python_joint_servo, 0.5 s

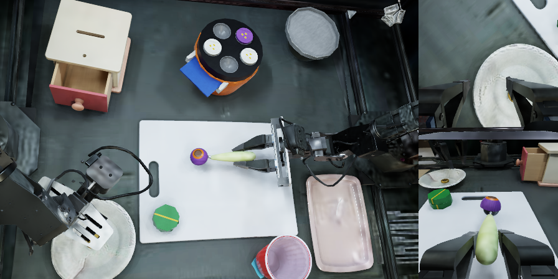R joints 8 11 60 10 -52 -2, -30 -52 63, 0 94 -35, 100 -1 -2, 23. L joints -48 -8 45 -162 -60 72, -139 274 62, 22 -15 -96, -64 -77 -3, 47. Camera -249 213 854, 30 -24 -92, -7 -97 23
right.servo_j([0.138, 0.196, 1.045, 0.174, -0.916, -0.040])
right.gripper.move(0.023)
left.servo_j([-0.837, -0.143, 0.791, -2.826, -1.040, 1.248])
left.gripper.move(0.047)

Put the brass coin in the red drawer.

right.gripper.move(0.010)
left.servo_j([-0.852, -0.064, 0.762, -2.869, -0.934, 1.292])
left.gripper.move(0.048)
